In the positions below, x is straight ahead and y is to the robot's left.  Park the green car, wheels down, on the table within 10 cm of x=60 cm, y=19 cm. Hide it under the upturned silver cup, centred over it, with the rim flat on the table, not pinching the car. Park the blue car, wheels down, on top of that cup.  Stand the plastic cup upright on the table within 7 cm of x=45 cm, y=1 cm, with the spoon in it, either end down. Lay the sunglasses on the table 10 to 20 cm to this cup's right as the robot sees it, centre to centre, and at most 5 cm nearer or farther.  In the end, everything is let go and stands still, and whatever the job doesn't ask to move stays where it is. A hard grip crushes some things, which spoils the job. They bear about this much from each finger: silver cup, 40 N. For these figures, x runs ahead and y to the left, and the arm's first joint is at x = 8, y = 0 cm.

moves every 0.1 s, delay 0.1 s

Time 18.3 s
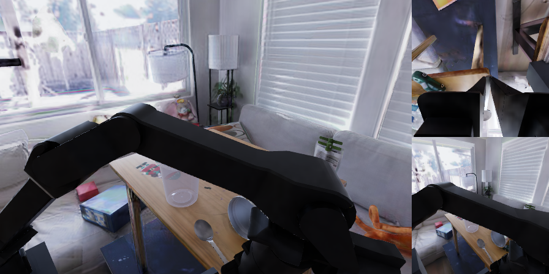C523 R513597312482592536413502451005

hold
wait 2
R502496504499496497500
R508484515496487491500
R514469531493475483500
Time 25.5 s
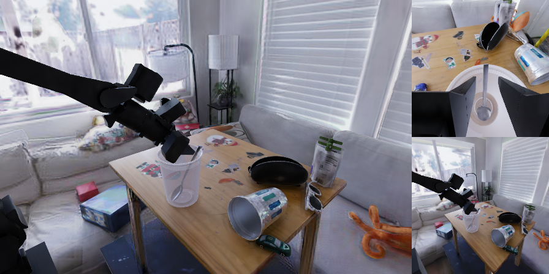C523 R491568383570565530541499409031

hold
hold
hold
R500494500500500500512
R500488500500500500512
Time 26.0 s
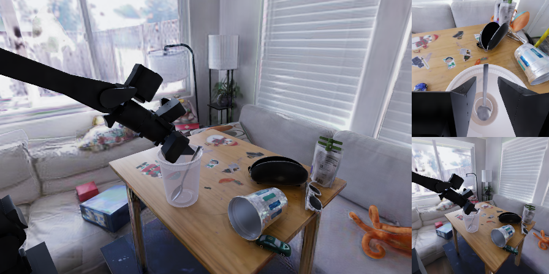C523 R491568383570565530541498409037

R500491500500500500505
R501490500
R500487500
R500490500
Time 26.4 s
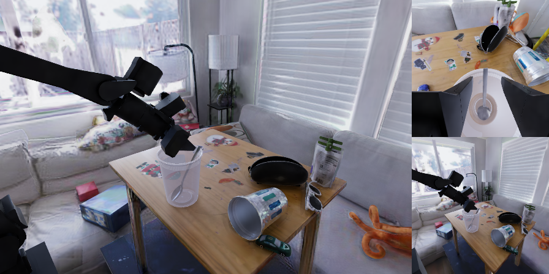C523 R491563383570565530541498409041

R499490500
R500488501
R500491500
R500490500
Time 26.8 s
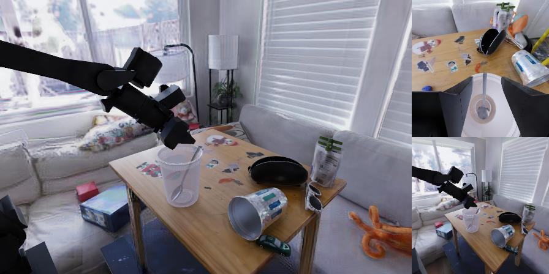C523 R491559383570565530541498409041

R499487500
R500489500
R500491500
R500488500
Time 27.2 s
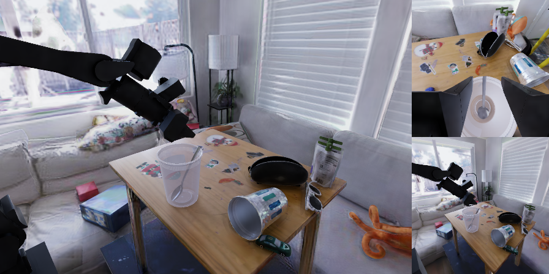C523 R491555383570565530541498409041

R500491500
R500497500
hold
hold
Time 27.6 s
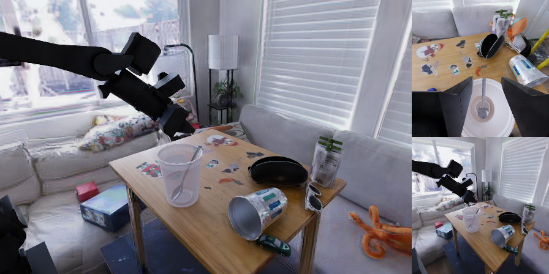C523 R491553383570565530541498409041

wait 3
R504501499500502501500
R516504494500506504500
R531509485501512509500
R545515475502518513500
R554521465502523516500
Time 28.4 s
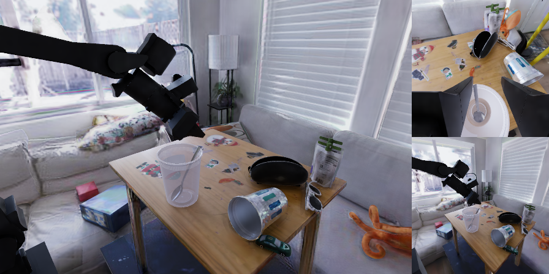C523 R502557378566572520527502404041

R558526456503526517500
R557530447504527517500
R552533441505528517500
R544533440505527516500
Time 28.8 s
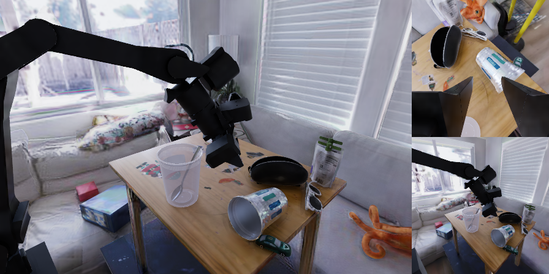C523 R525569357551586501488509401041

R533531444504524514500
R522525455504518510500
R512516472503511506500
R505507489501504503500
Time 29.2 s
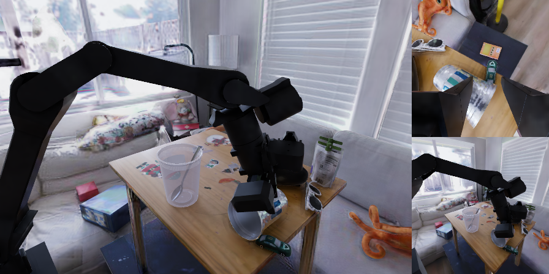C523 R535580338537593494461510409041

R502501499
hold
hold
hold
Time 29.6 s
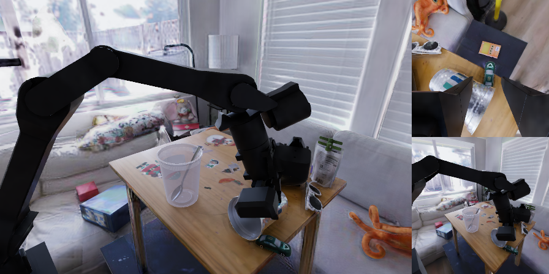C523 R535580338536593494461510409041

hold
R501503499501501501500
R505511497503502505500
R509520495505502510500
R510527494506503514500
R508528493507503514500
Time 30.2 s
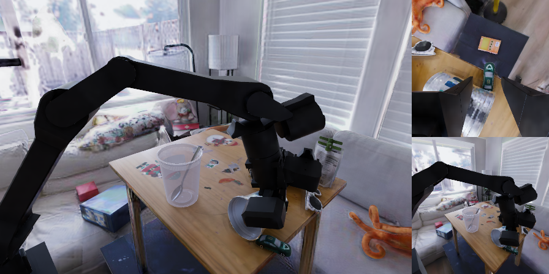C523 R538587336525597498457509410041

R505525492507504512500
R503517495505503508500
R501507498502501503500
hold
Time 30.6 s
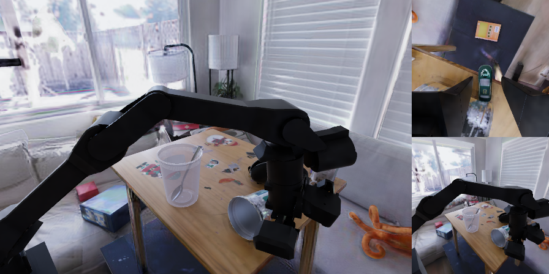C523 R539595334513599504452510413041

hold
hold
hold
R501505501
R501511501
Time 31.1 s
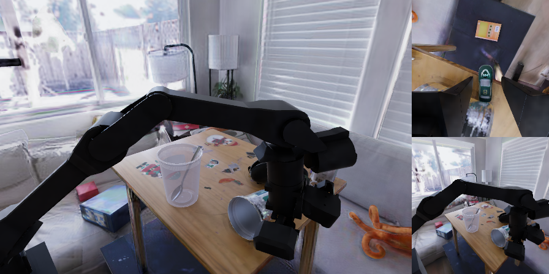C523 R539595334513599504452510413041

R502513501500499500500
R502514501
R501513501
R501513501
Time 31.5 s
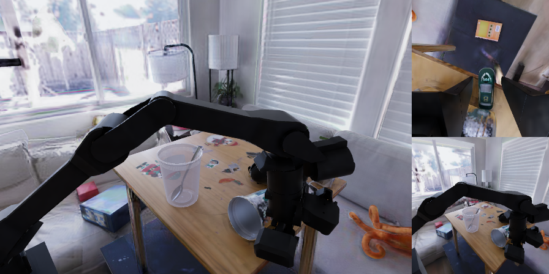C523 R539600334513599504452510413041

R501511501
R500508500
R500506500500500500495
R500502500501500500495
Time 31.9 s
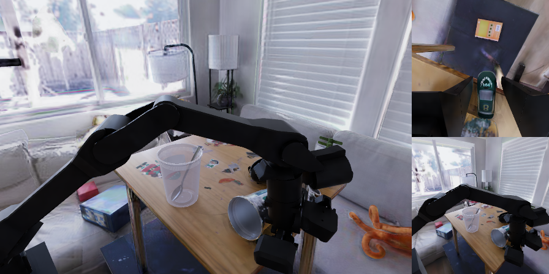C523 R540603335513599504452510413039

R500500500501500500490
R499501500500500500490
R499501500500500500495
R500500500500500500490
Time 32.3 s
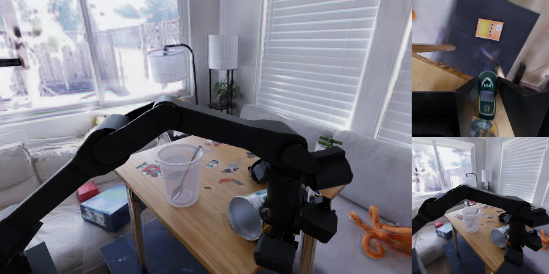C523 R540604335514599505452511413026

R500500500500500500495
R500501501500499500495
R505498497500500500490
R508497496500500500495
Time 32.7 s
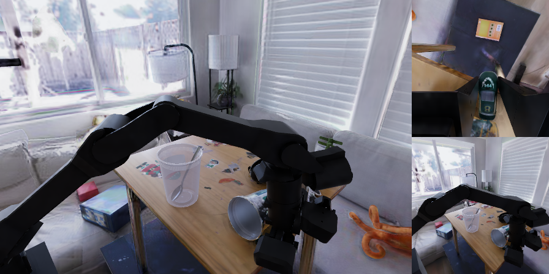C523 R540604335514599505453511413024

R506497497500500500495
R505495496500500499495
R506494495500500499505
R507491495500500497500
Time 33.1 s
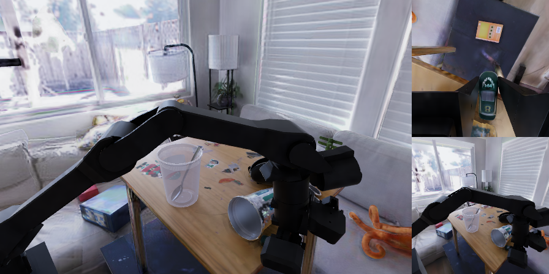C523 R543602333515599505453511413024

R506489495500500496500
R505489496500500496500
R505488496500500496500
R505489496500500496500
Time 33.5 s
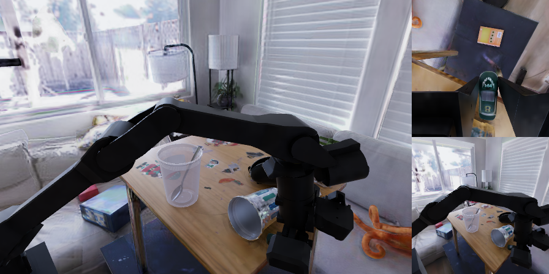C523 R545598331519598505453514413024

R505488495501499495500
R502493497
R500498499
hold
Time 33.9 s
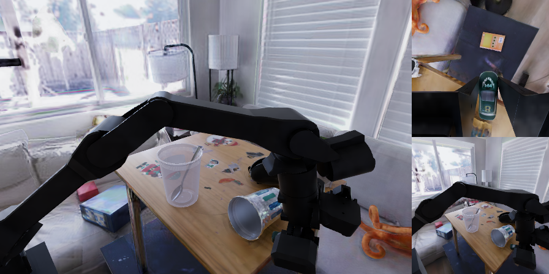C523 R547595330524597506454517413024

hold
hold
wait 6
R509478512495495492500
R522434536488485476500
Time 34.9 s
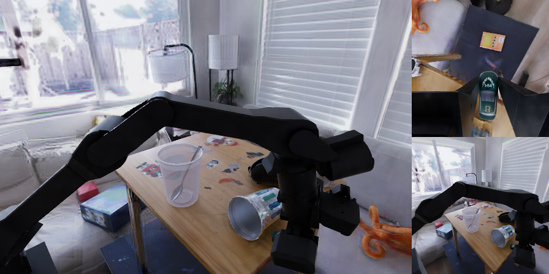C523 R547593331525597505456516412024

R523418545486482471500
R513447528492490482500
R503489505498498496500
R500504497
